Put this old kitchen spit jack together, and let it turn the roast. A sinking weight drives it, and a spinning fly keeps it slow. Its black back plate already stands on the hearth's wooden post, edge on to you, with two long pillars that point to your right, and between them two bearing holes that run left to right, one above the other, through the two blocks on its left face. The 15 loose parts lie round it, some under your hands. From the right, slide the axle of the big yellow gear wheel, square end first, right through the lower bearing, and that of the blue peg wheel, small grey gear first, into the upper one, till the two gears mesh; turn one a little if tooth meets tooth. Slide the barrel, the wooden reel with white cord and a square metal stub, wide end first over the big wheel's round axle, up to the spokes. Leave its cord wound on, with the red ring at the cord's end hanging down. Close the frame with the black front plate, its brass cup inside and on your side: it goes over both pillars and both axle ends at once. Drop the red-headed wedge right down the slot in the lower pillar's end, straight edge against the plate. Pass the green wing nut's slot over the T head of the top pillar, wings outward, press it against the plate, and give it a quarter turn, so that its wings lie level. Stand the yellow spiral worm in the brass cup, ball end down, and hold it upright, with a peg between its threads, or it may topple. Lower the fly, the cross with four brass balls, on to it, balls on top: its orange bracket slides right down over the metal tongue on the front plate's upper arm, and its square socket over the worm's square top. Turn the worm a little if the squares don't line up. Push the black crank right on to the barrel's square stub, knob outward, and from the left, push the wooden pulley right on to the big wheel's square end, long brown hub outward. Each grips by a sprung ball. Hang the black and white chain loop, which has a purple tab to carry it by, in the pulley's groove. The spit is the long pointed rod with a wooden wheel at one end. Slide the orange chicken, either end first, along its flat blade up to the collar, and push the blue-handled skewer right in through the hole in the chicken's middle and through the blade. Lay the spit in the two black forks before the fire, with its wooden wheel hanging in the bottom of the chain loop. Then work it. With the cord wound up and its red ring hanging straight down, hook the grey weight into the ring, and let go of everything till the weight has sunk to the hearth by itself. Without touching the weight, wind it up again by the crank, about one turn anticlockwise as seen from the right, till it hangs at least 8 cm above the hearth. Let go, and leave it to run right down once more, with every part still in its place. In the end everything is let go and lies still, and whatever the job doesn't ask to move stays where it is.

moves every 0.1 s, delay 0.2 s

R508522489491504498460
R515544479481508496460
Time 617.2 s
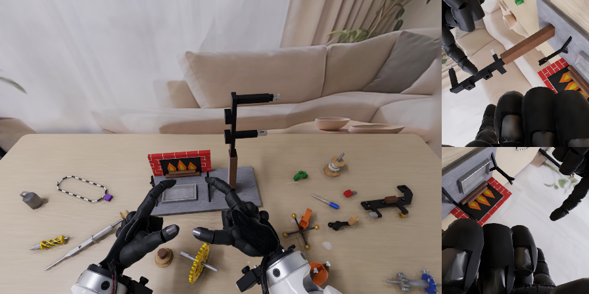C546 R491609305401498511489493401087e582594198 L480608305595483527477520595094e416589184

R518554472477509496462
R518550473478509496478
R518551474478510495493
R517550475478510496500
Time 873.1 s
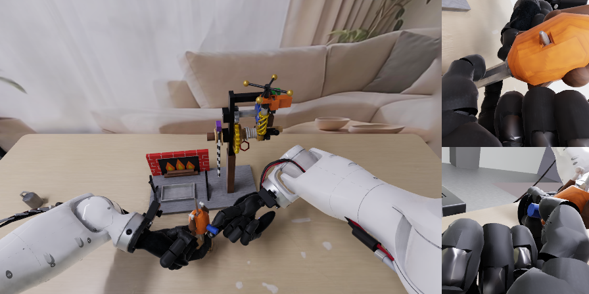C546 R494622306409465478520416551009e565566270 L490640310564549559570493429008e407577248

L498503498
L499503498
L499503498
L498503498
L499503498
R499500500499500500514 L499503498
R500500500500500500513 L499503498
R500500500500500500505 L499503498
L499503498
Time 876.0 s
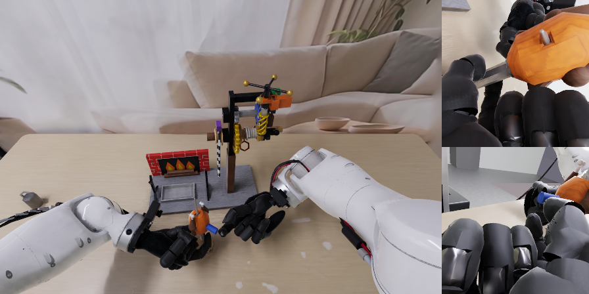C546 R501624308409465479521416551014e557567271 L490640310564549559570493429008e407577248

R509505502 L498503498
R506504501 L499503498
R503503501 L499503498
R501502501 L498503498
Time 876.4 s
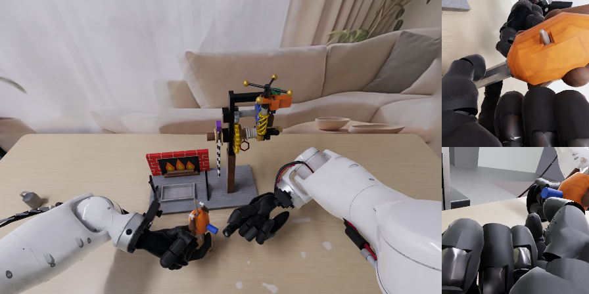C546 R503625308408466480520416550014e558567271 L490640310564549559570493429008e407577248

R501501501 L499503498
L499503498
L498503498
L499503498
L499503498
R521490509505504499514 L498488499498500500497
R542481518510507499514 L498474499
R554471521513508499506e576475489 L499469505491490495497
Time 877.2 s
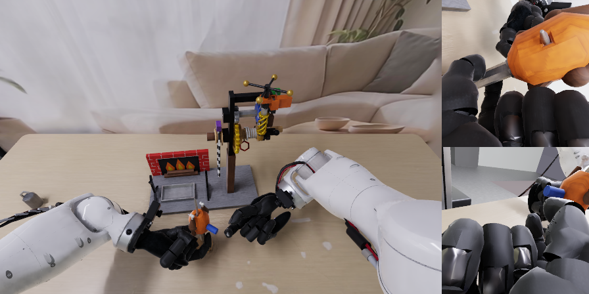C546 R506625309407467481520415548022e565565270 L489640309564551558570493429008e406576247

R547471520513508500500 L500472511484481490497
R543473522515509500500 L498485508481479489497
R544475527517510499500 L498491508480479489497
R541474532519512499500 L498494508480479489497
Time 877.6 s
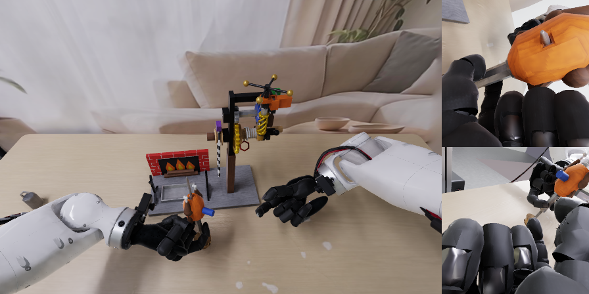C546 R528616319405473488523407527027e589557265 L488630312556557560582472450008e400575242

R538475536521514498500 L498495509480478489497
R535476539523516498500 L498496509480478490497
R531476541525517498500 L498495508480479490497
R520482541525517497500 L498494508480479489497
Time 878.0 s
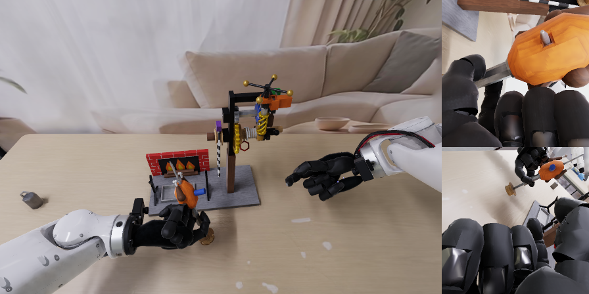C546 R545606335402478501522403492027e602552258 L486629317546568557586450490008e397577235

R511486541525516497500 L498495509480478489497
R489494540525516498500 L499495508480478489497
R473502541525517498500 L499494508480479489497
R475504520513508500500e491519500 L499494508480479489497
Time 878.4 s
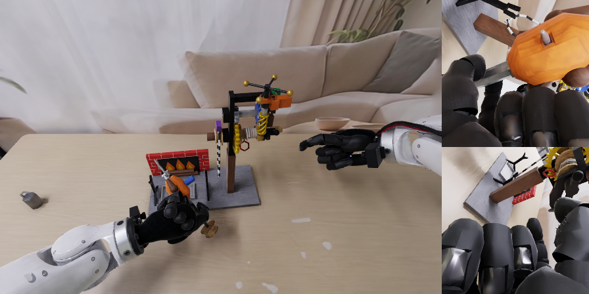C546 R551600354404479519509413451027e607552252 L485628321539578549574442534008e396579228

R488502502e495510499 L499493509481478489497
L500493509481478489497
L500493510480479489497
L500492511480479489497
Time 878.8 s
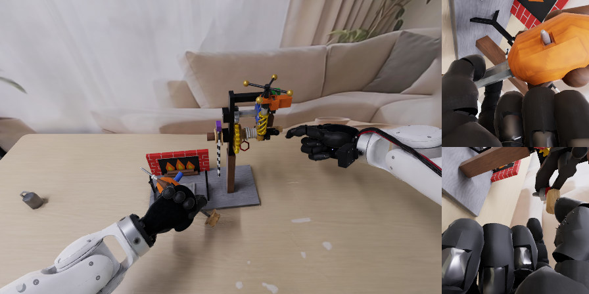C546 R545601359406477523506419441027e605557252 L483628325537586536548449571008e398582224

L500491512481478489497
L500492512481478489497
L500493513480478489497
L500493516481478489497
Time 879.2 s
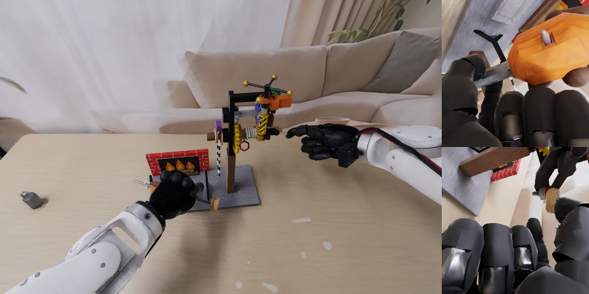C546 R545601359406477523506419441027e605557252 L481628329540589522514471594008e405586224

L500491519482478488497
L499497524488486492497
L498501529494494496497
L498502518497497498497
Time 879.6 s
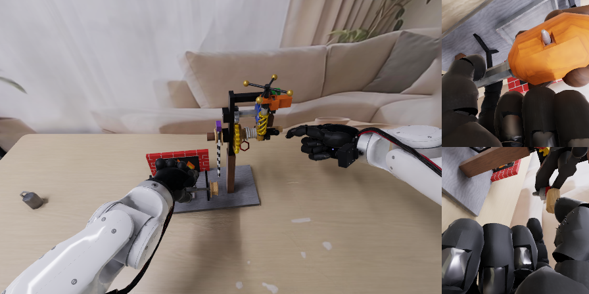C546 R545601359405477523506419441027e605557252 L481627336548587512485495599008e413590229

L499499507
L501499501
L501498501
L502498501
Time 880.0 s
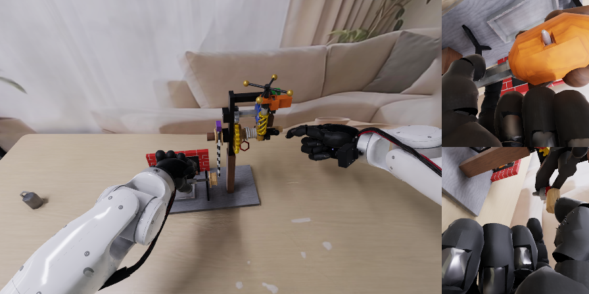C546 R545601359405477523506419441027e605557252 L480628340548587511482498598008e416590232

L502498501
hold
hold
hold
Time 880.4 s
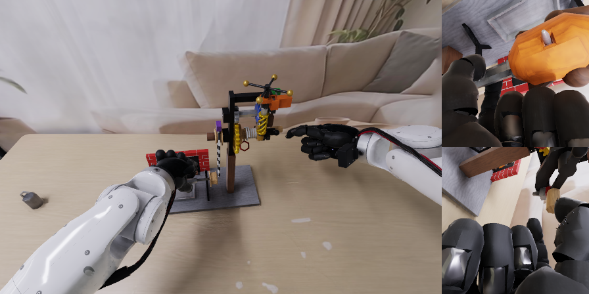C546 R545601359405477523506419441027e605557252 L480627340549587511482498598008e417590233

hold
L499500509
L498501519499501500497
L496500524
L495499526499500501497
L500501520
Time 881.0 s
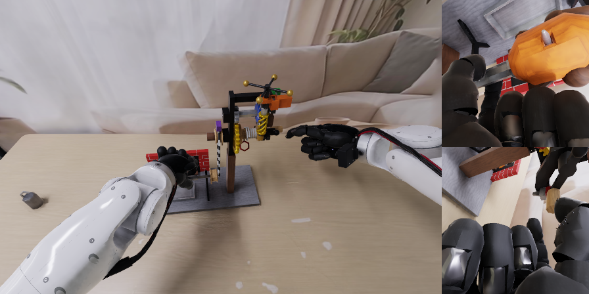C546 R545601359405477523506419441027e605557252 L480628346549587509483499599008e419589237

L505500515
L510502508
L512502504
L508501501
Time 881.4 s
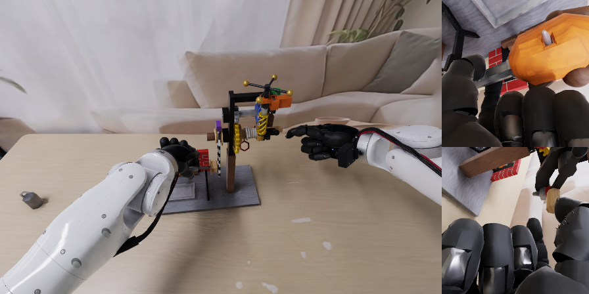C546 R545601359405477523506419441027e605557252 L481629352548587508483501599008e422588242

L504502498
L501504496
L502505494
L502506496
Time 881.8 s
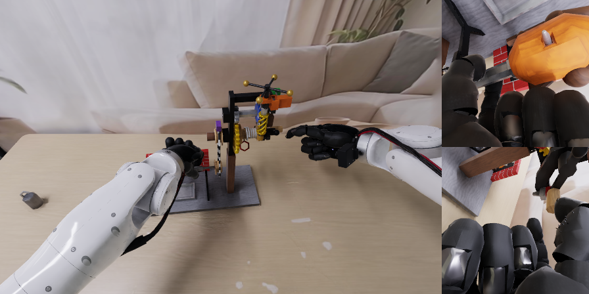C546 R545601359405477523506419441027e605557252 L483630352548587508483500599008e424588243

L502506497
L501507497
L501505498
L500502499
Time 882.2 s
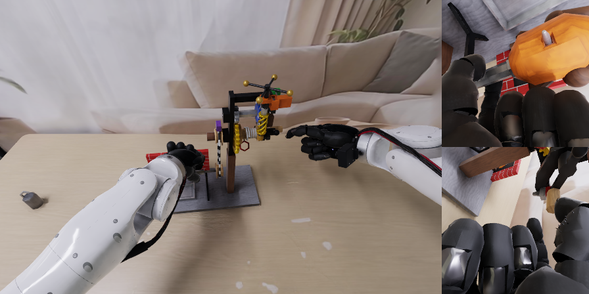C546 R545601359405477523506419441027e605557252 L484632350549587508483500599008e424589241

hold
hold
hold
hold
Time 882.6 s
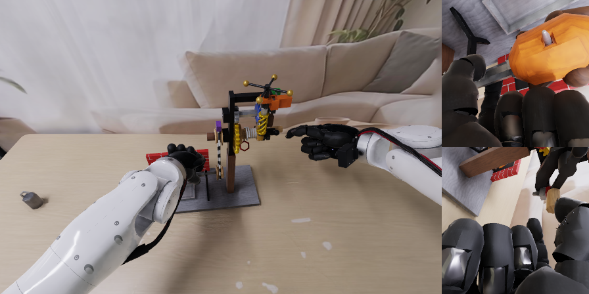C546 R545601359405477523506419441027e605557252 L484633350548587508483500599008e424589241

L500502500
L500503500
L500505500
L500506500
L500506500
L500506499
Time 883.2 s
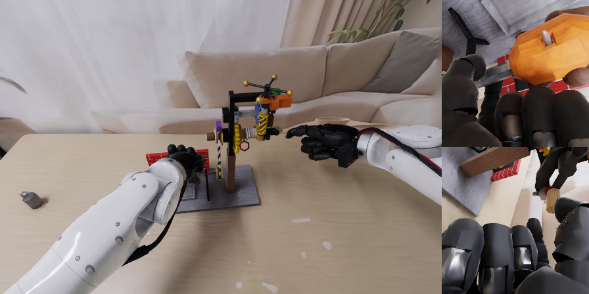C546 R545601359405477523506419441027e605557252 L484634350548587509483500599008e424590241

L500507499
L500500500
L500500500500500500497
hold
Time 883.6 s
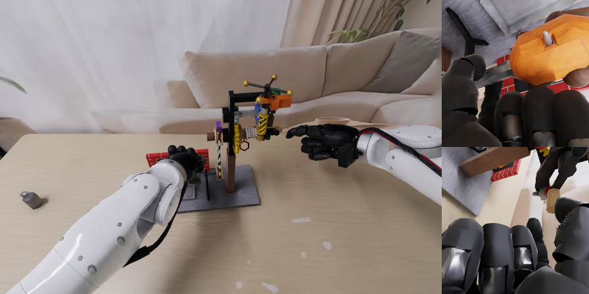C546 R545601359405477523506419441027e605557252 L484635350549587509483499599008e425590241

hold
hold
hold
hold
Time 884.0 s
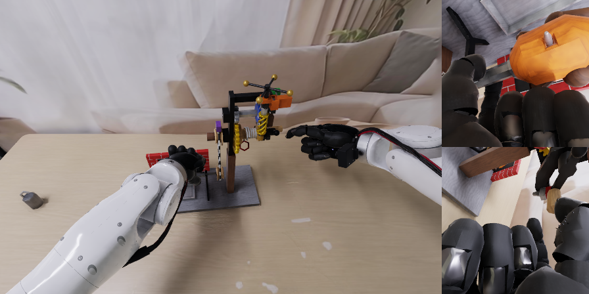C546 R545601359405477523506419441027e605557252 L484635351549587509483499599008e425590241

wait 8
L500500500500500500526
L500500500500500500526
L500500500500500500514
hold
hold
hold
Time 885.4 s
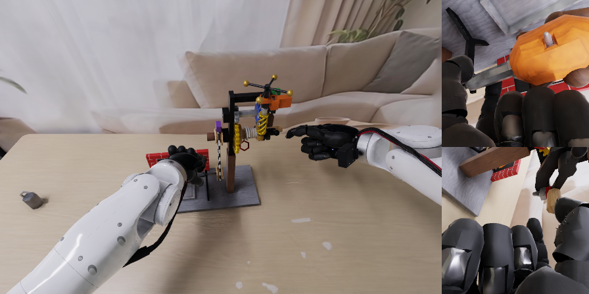C546 R545601359405477523506419441027e605557252 L484635351549587509483499599025e424590241

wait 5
L495490499
L489480498
L486474498
L487474498
L493485499
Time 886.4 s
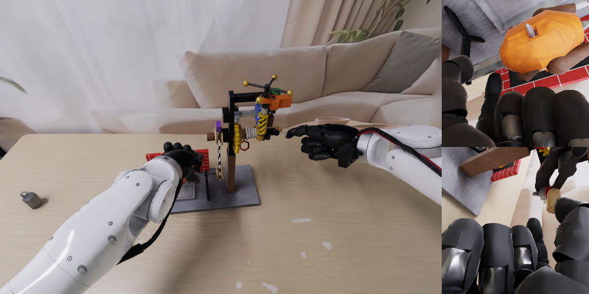C546 R545601359405477523506419441027e605557252 L480629350548587509483499599025e421589240

L498494500
hold
hold
hold
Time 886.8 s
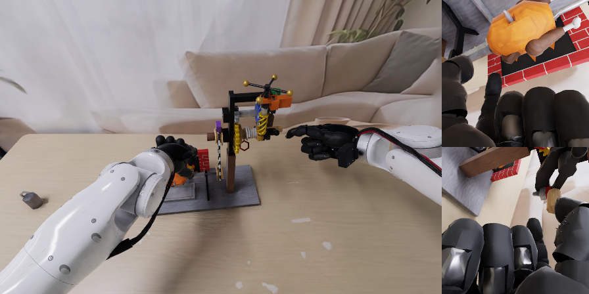C546 R545601359405477523506419441027e605557252 L478625350548587510483499599025e419588240

L484493503492490494525
L467486508484481489525
L459478514483477488511
L459478515483477487500
L456480514482477488500
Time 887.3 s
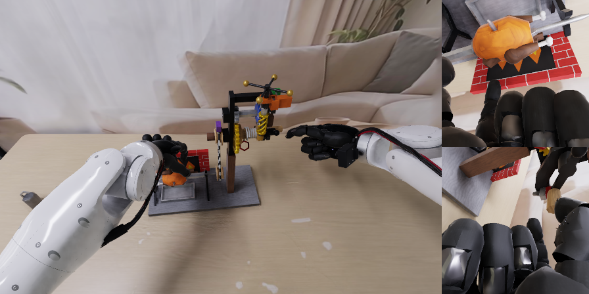C546 R545601359405477523506419441027e605557252 L468622351557582505463521591049e419586244

L452479514481477490500
L447478513483482495500
L441479512484486500500
L438482509486493507500
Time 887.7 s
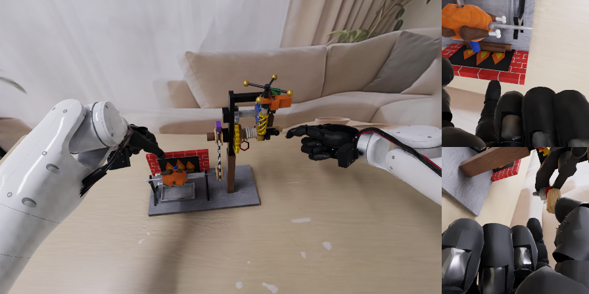C546 R545601359405477523506419441027e605557252 L449615355567574501444549566049e417578253

L437483507489499512500
L438486503490505516500
L438488502491508519500
L438488501491510519500
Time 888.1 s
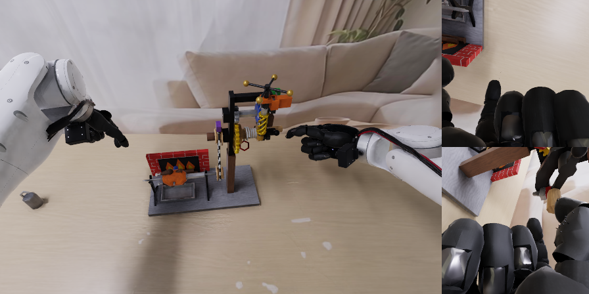C546 R545601359405477523506419441027e605557252 L424609356555583488435551556049e413566262

L439489500491510519500
L438490500492509519500
L439491499493509519500
L439500494498506515500
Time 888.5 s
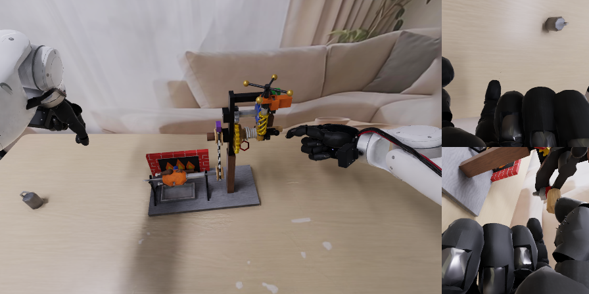C546 R545601359405477523506419441027e605557252 L399605356527592470431539561049e409557266

L441508490503504511500
L445524481511499506500
L453533476518495500500
L462543470522492494500e458524433
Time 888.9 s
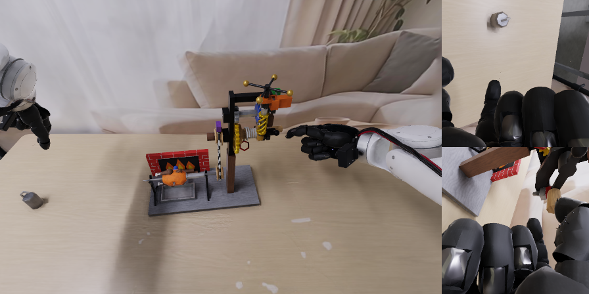C546 R545601359405477523506419441027e605557252 L375607353510597476429524566049e400557258

L469546469525491491500e466521430
L471548466525490491500
L474550465526490489500
L474551465526490489500
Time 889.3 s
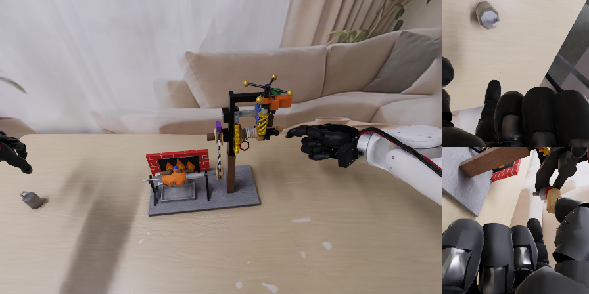C546 R545601359405477523506419441027e605557252 L362624344523596516422508562049e389567234

L472551464525489489500
L483534475513492493500
L492516486501496498500
L498498500
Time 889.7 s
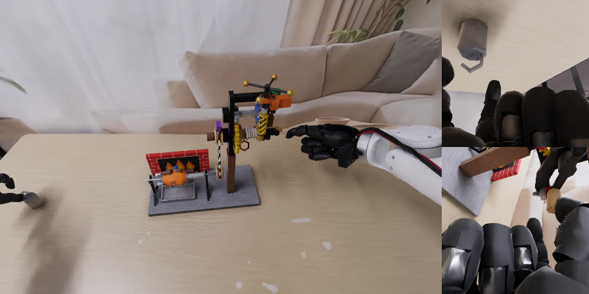C546 R545601359405477523506419441027e605557252 L353642332531582548415501553049e390575217

L499498501
hold
hold
hold
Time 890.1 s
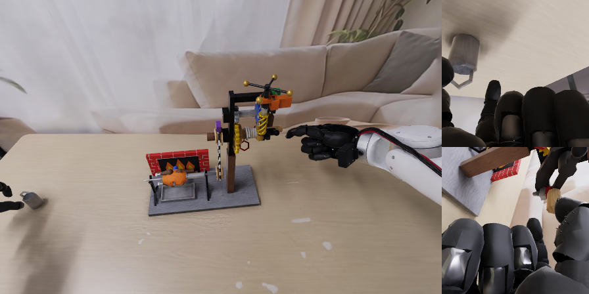C546 R545601359405477523506419441027e605557252 L353641332531582548415501553049e391577216

R497499501 L501501502
R495498503 L502503503500498500500
R495497503 L503505503
R496496504 L504506503
R496497505 L503505503499498500500
R495497504 L502504503
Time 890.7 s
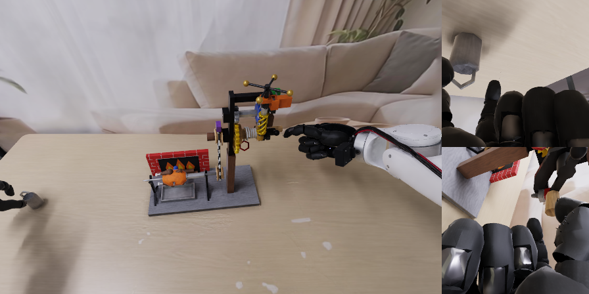C546 R543601360405477523506419442027e604557253 L354642333530582549414500551049e392578218

R495498503 L503505503
R495497503 L503506503499499500500
R495497503 L503506502
R494497502 L503505503500499499500
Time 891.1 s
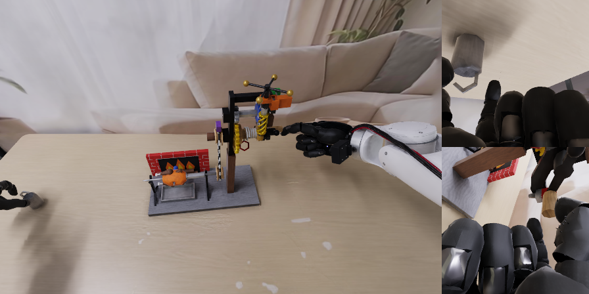C546 R541600361406477523506419442027e604557253 L354644335529582549413501550049e393578219

R493497502 L502506503
R494497502 L502505503499499500500
R493497502 L502505502
R493497502 L503506503
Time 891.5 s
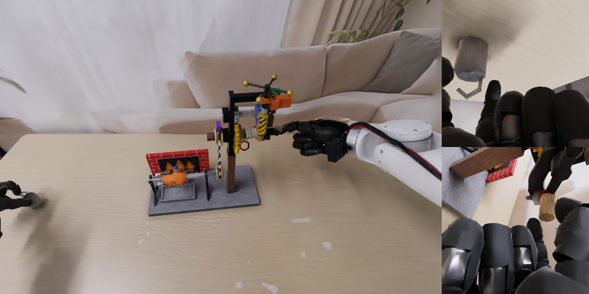C546 R539600362406477523506419442027e603557254 L355645336529582549413501549049e394579221

R494497501 L502506502
R494496502 L502506503
R493496502 L502506503
R493497502 L502506502
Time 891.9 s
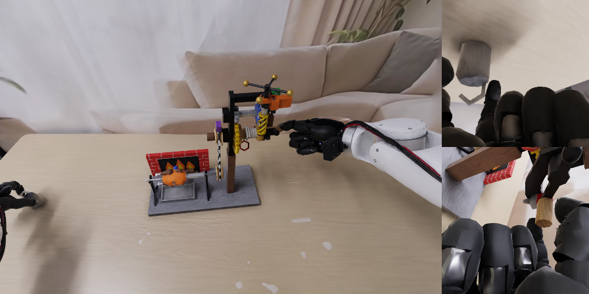C546 R537599363405477523505419442027e602558255 L356647337528582549412502548049e396580223

R496498501 L502506502
R499498501 L502506503
R500498501 L503505503
L501503501
